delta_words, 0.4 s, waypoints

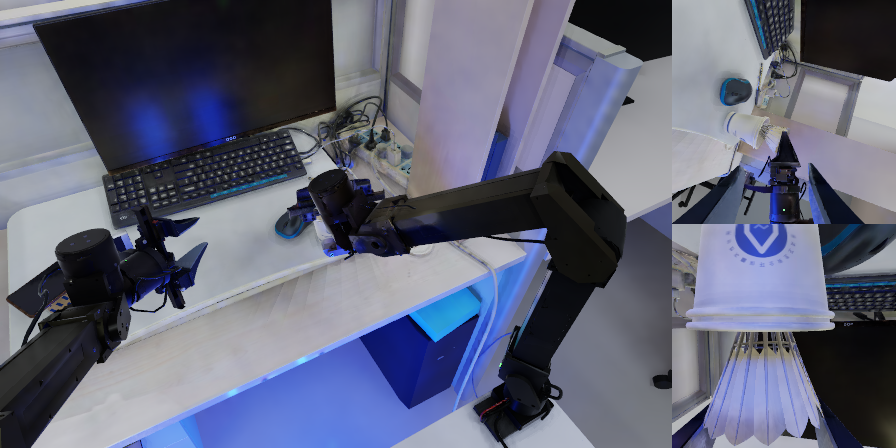R -16 548 626, -20 34 92, -98 1 -22, 60. L -221 528 488, 45 23 86, -15 -93 33, 45. Camera 688, 0 72 70, 100 0 0

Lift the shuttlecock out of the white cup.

R left 20 up 49 near 11 tipnear 11 cw 2 tipleft 19 close 2 L right 0 close 1
